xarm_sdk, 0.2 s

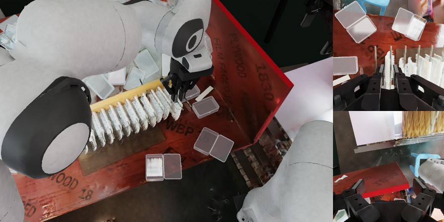R 286 -415 430, -1 1 -100, -100 -1 1, 85. L 358 -112 181, -21 14 -97, -19 96 18, 15. Camera -111 29 900, 50 -11 -86, -22 -98 0
right.set_servo_cartesian([286.3, -415.2, 430.2, 179.3, 0.4, -89.7])
right.set_gripper_position(849)
left.set_servo_cartesian([357.5, -112.5, 181.2, 169.4, -9.9, -166.9])
left.set_gripper_position(153)

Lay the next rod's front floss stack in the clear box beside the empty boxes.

right.set_servo_cartesian([286.3, -415.4, 430.2, 179.4, 0.3, -89.7])
left.set_servo_cartesian([312.1, -118.3, 191.2, 170.1, -9.4, -166.9])
left.set_gripper_position(2)
